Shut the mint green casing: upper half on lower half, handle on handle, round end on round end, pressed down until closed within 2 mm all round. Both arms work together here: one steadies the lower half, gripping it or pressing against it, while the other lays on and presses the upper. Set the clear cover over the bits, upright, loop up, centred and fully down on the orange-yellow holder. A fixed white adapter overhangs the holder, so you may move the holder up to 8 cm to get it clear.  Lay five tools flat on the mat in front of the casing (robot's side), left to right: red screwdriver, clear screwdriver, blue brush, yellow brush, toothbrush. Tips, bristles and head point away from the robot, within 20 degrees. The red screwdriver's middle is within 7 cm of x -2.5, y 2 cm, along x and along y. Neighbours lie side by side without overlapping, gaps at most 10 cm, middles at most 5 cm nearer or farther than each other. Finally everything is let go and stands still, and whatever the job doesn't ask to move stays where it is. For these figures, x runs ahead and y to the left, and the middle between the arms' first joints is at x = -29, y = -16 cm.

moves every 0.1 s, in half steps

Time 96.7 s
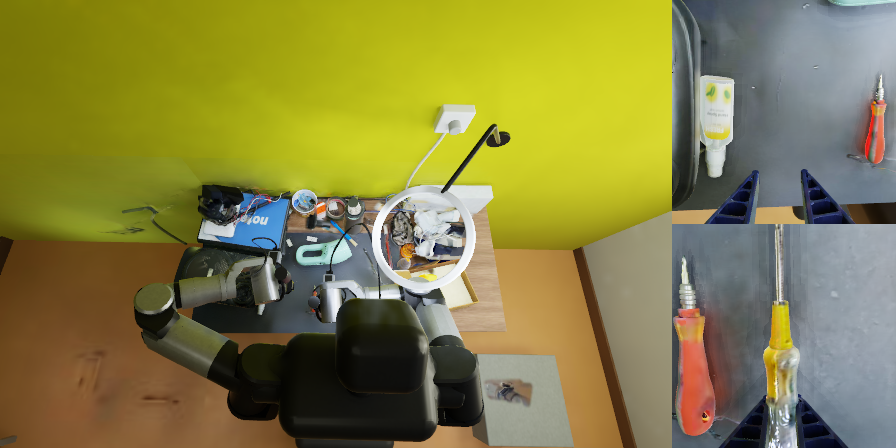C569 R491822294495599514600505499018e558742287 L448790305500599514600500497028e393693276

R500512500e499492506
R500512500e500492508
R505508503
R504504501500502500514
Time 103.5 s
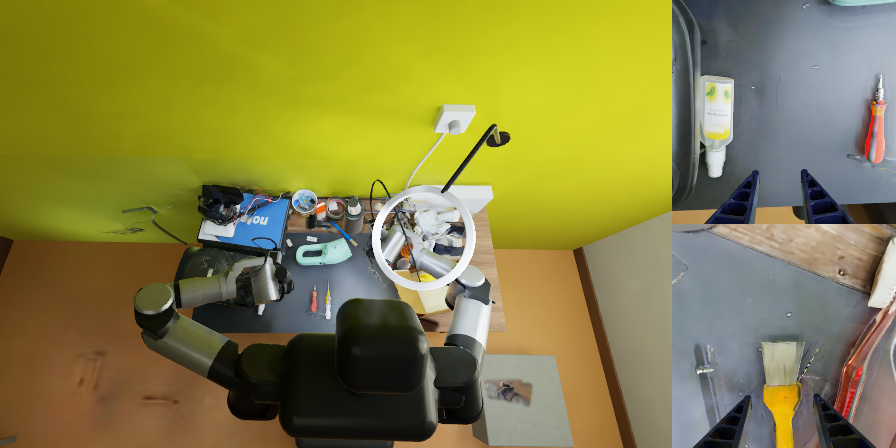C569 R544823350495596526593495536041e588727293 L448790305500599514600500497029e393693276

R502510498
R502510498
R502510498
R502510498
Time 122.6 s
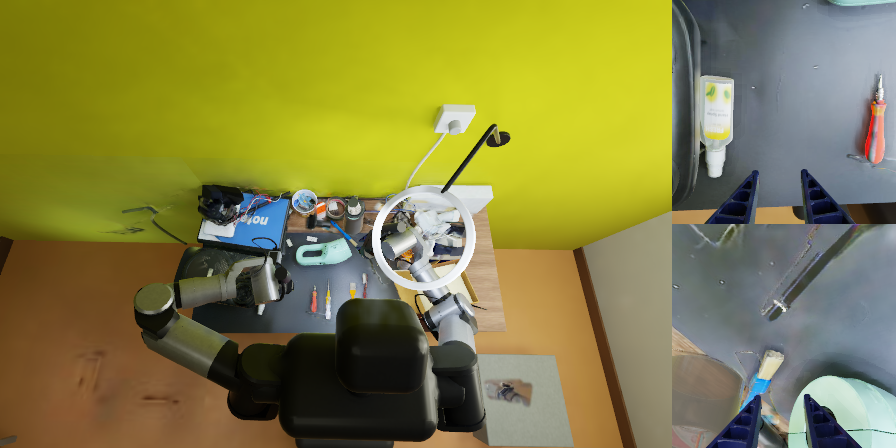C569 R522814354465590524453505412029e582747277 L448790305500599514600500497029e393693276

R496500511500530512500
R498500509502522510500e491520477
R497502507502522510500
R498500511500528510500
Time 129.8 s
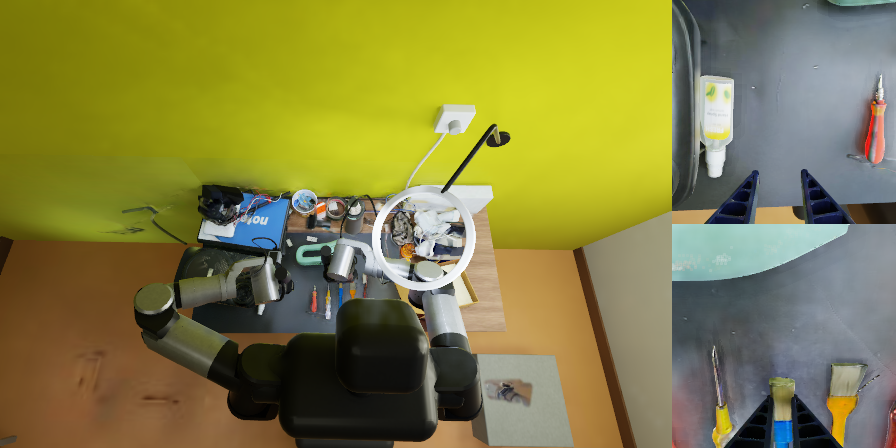C569 R504817315500600500600500501013e561730296 L448790305500599514600500497029e393693276

R500526502
R500522500
R500518500
R500516500
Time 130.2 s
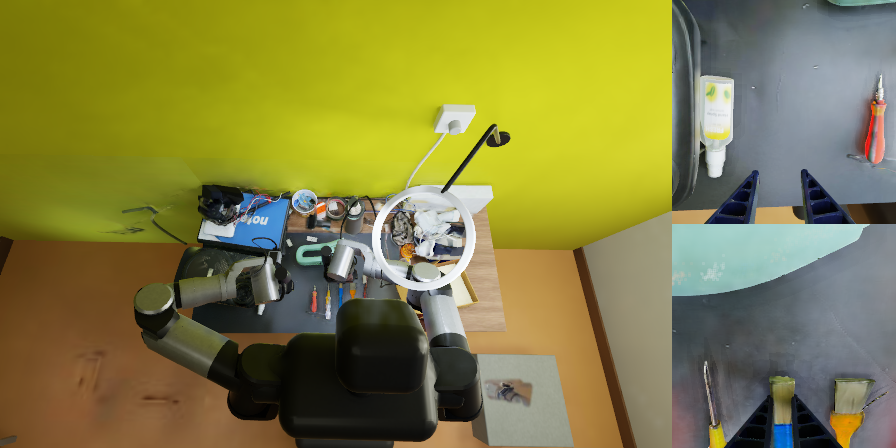C569 R504821316500600500600500501013e560731296 L448790305500599514600500497029e393693276

R498514500
R498512498
R500510498
R500508498e499494504
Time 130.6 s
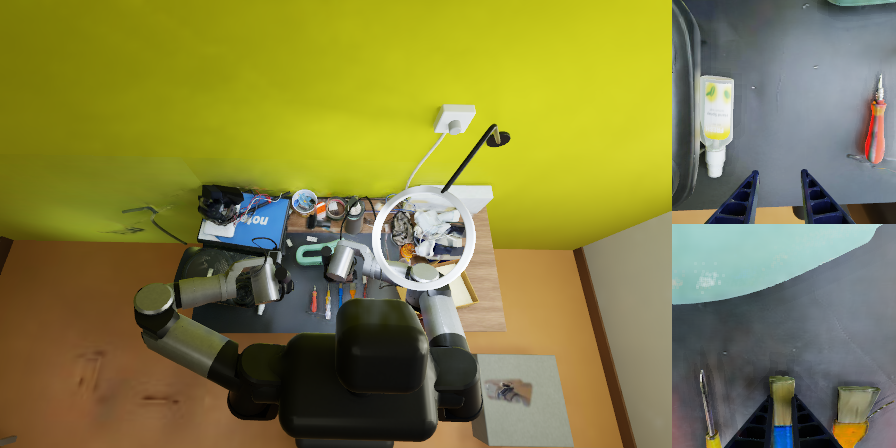C569 R504823316500600500600500501013e559732295 L448790305500599514600500497029e393693276

R500510498e499492504
R500506502502500500514
R502502502500500500514
R500500500500500500511
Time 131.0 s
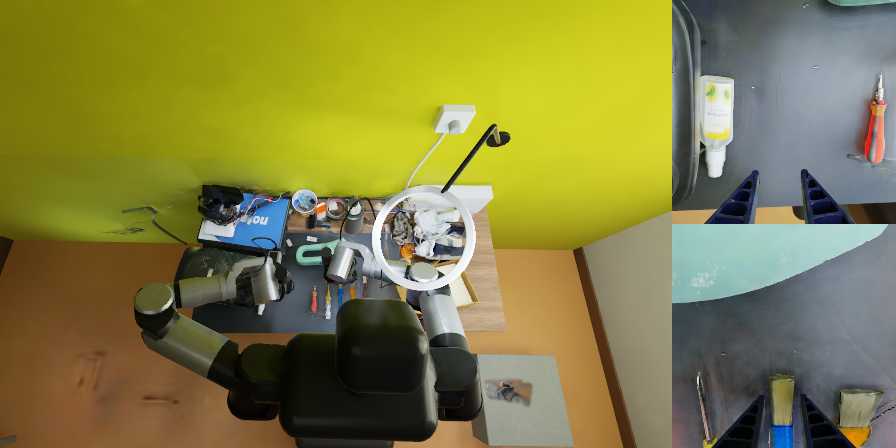C569 R504824316500600500600500501025e559731296 L448790305500599514600500497029e393693276

hold
hold
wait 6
R505464505500502500500
R512430510500506500500
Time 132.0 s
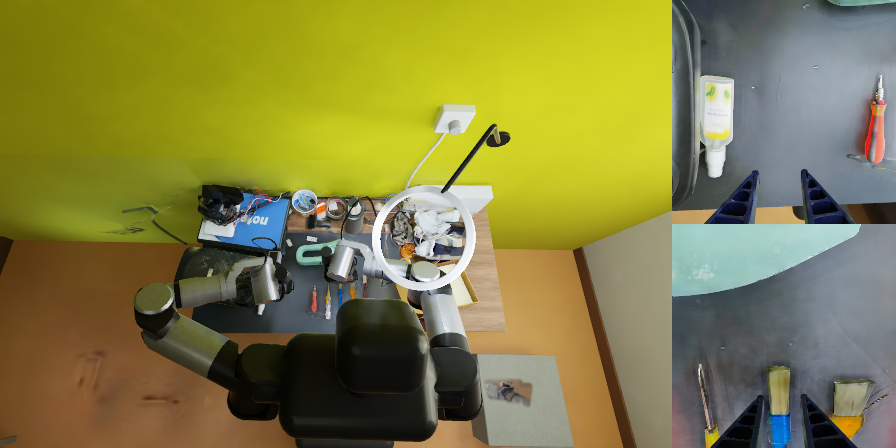C569 R505820316501600500600499499025e561730297 L448790305500599514600500497029e393693276

R527442525502520500526
R541472531504532499526
R554486536504538497515
R554486538502536498500
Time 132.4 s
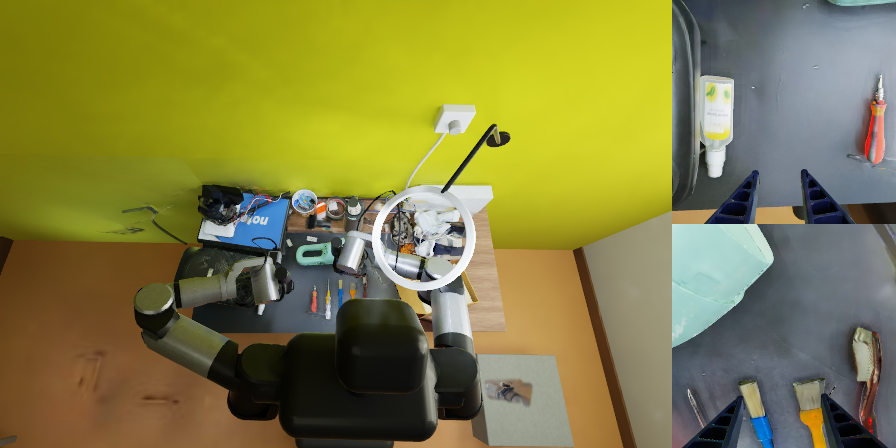C569 R513813323502600502597499477050e569726298 L448790305500599514600500497029e393693276

R556486538502536500500
R560484537502536500500
R539490523502522498500
R537488523502522498500
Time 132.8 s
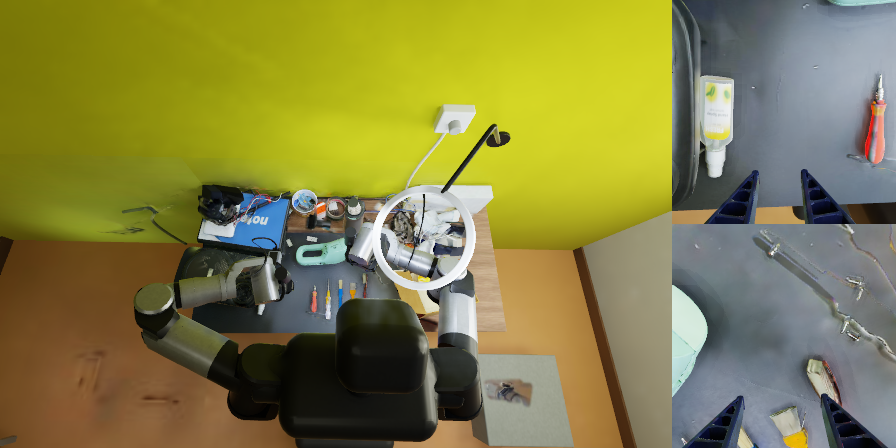C569 R523811329504600504590498457050e576724298 L448790305500599514600500497029e393693276

R551486531501532496500
R565482540501536496500e529500494
R560482537501534496500e525500493
R544488524502524498500
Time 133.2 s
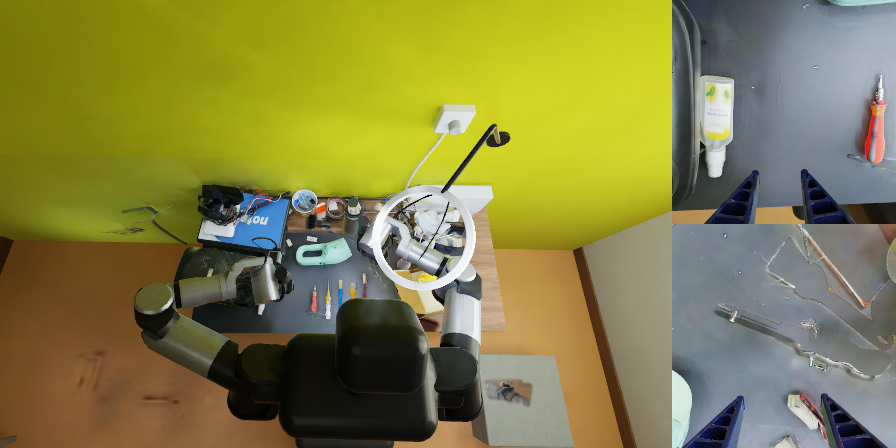C569 R534807337508600504578496437050e580723298 L448790305500599514600500497029e393693276

R544488524502522498500
R553486530501528496500
R548486527501524496500
R546486526502524498500
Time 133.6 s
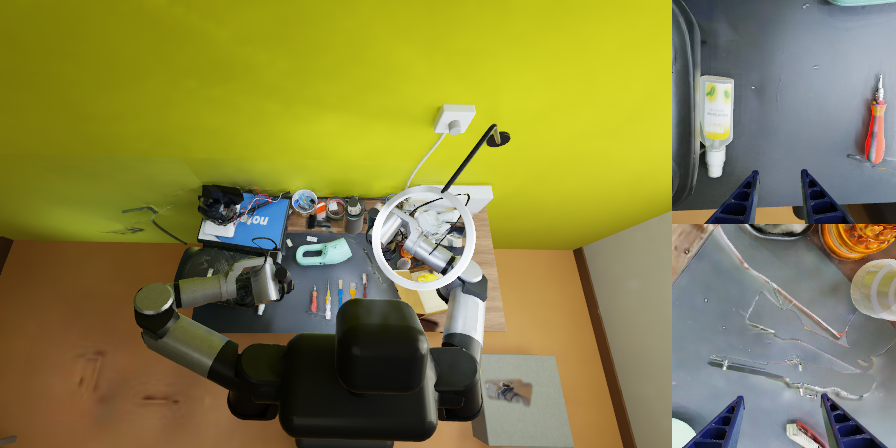C569 R543805342511599504566496425050e583722298 L448790305500599514600500497029e393693276

R555484530502530498500
R548486527501524496500
R545486524501524496500
R554486526504532497500
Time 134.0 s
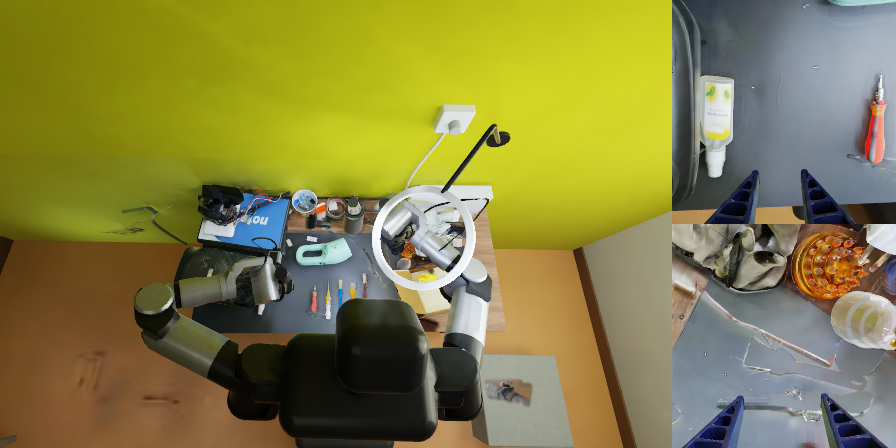C569 R553802347514599503551495414050e585719298 L448790305500599514600500497029e393693276

R560488523503538495500
R552492516501538496500
R541494510499538496500
R536496507499538494500
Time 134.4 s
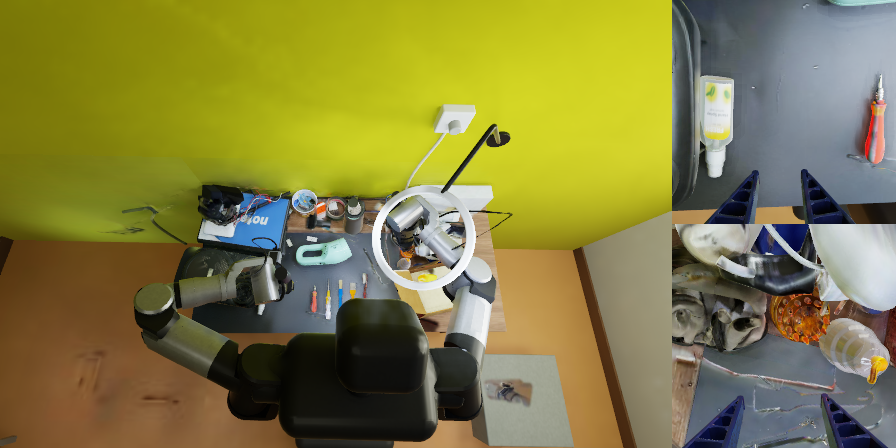C569 R563801350518598499525495403050e586718298 L448790305500599514600500497029e393693276

R529498502499536496500
R525500501499536496500
R518500498498522498500
R514500497498518498500
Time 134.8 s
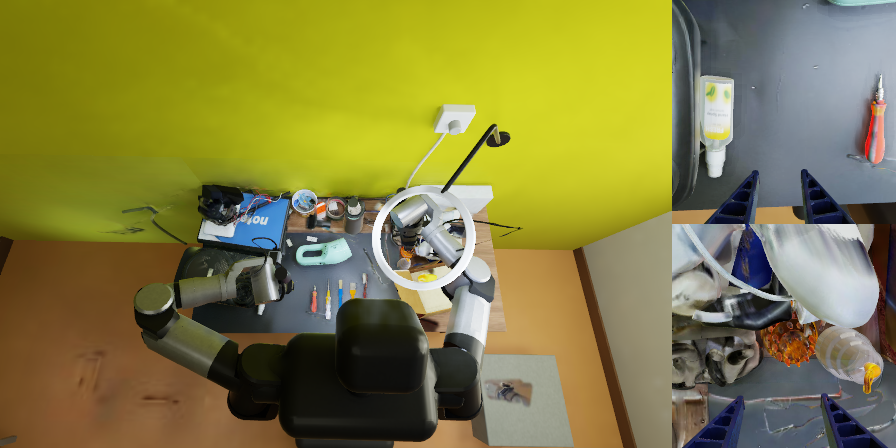C569 R567801351520598495504494400050e586718298 L448790305500599514600500497029e393693276

R514500497500522498500
R514502497500522498500
R510502498498512498500
R509502496498512498500
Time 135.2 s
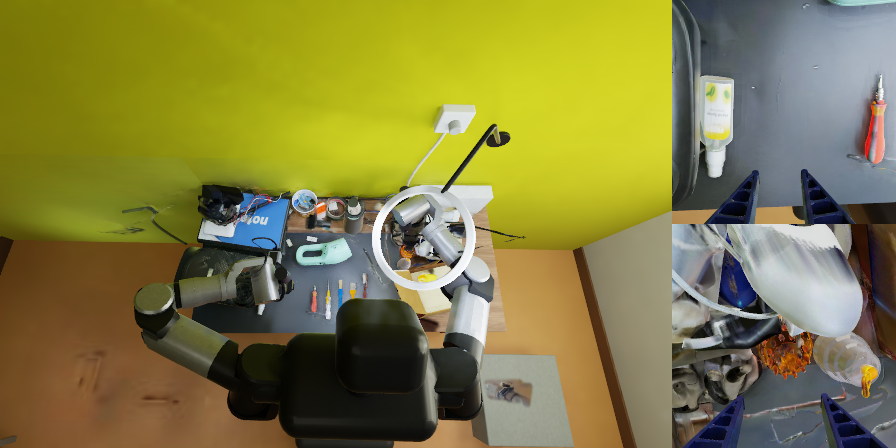C569 R569801350520598492492493401050e585718299 L448790305500599514600500497029e393693276

R509500496500516498500
R513502495500518498500
R515504495500518498500
R511502496500512498500
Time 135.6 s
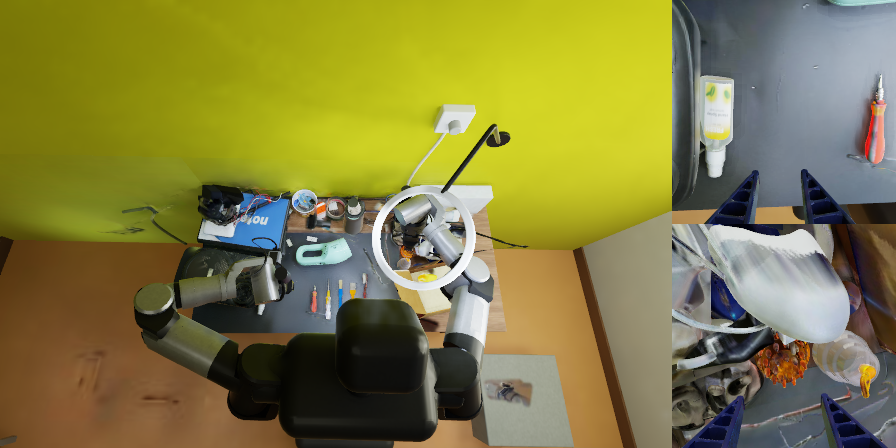C569 R571802350520597490480494402050e585718299 L448790305500599514600500497029e393693276

R505500497
R504500499
hold
hold
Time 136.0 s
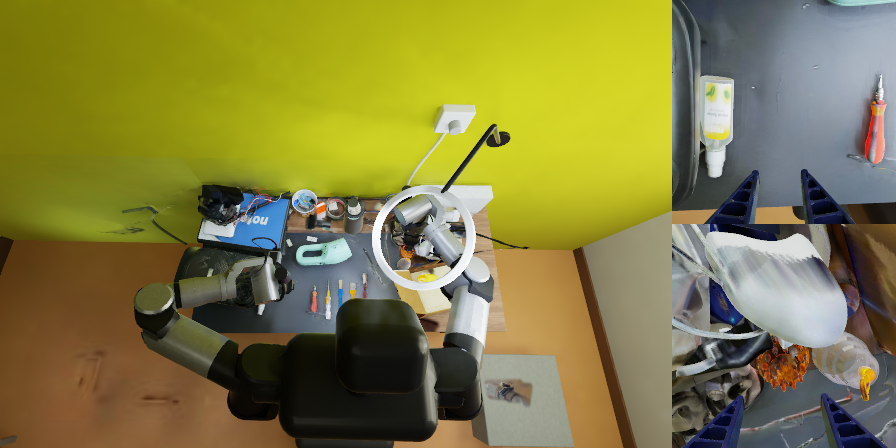C569 R571802350521597489479494402050e585718298 L448790305500599514600500497029e393693276

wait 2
R505522497
R509540494
R507538493
R505530495
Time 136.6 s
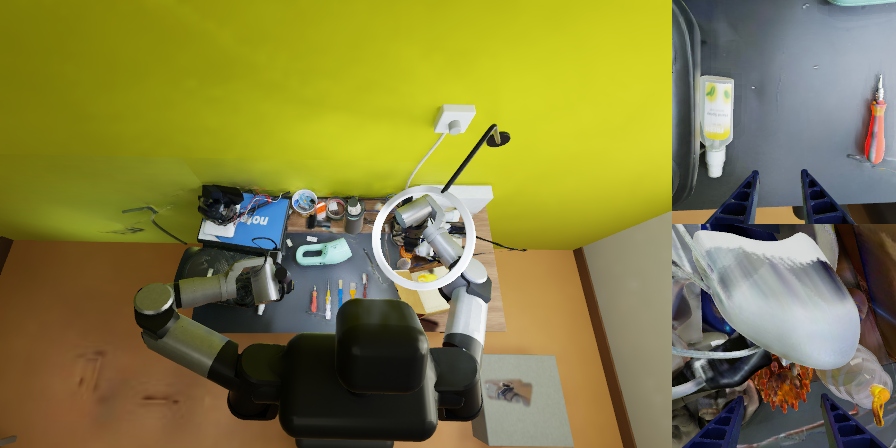C569 R573807349520597489479494402050e584720298 L448790305500599514600500497029e393693276

R505528497
R505528495
R503522495
R501518496
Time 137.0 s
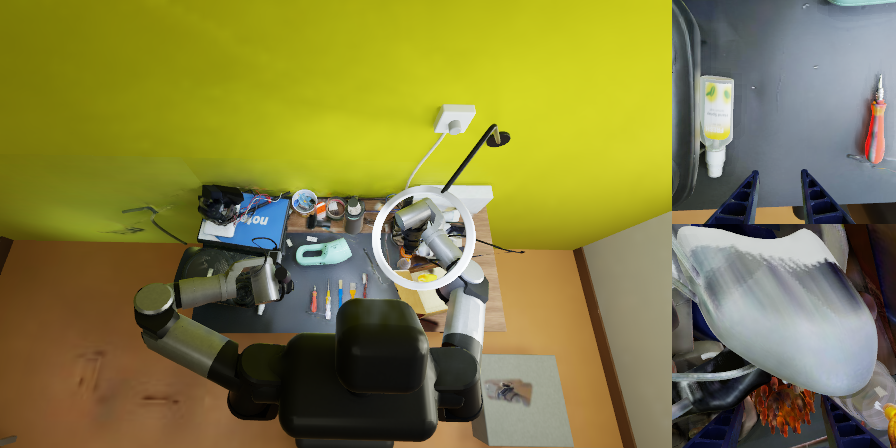C569 R574812349520597489479494402050e583722297 L448790305500599514600500497029e393693276

R502514498
R502510498
R502510498
R502512498
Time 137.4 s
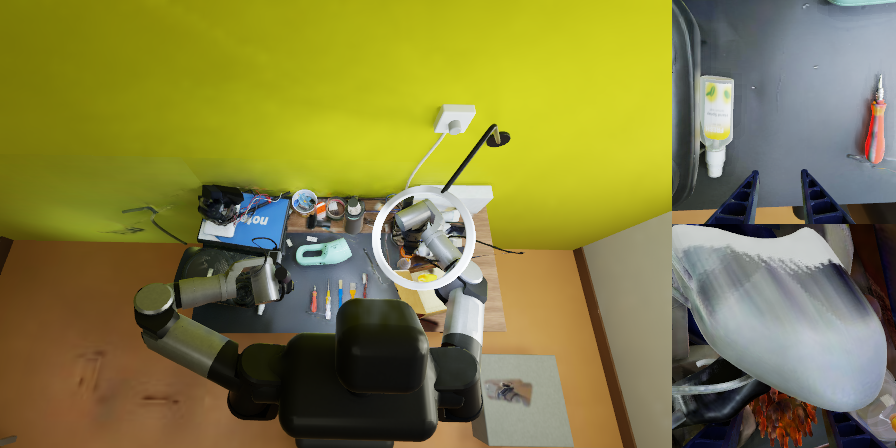C569 R574814348520597489479494402050e582723297 L448790305500599514600500497029e393693276

R502514498
R502510498
R502506498498500500460
R500504498498500500460
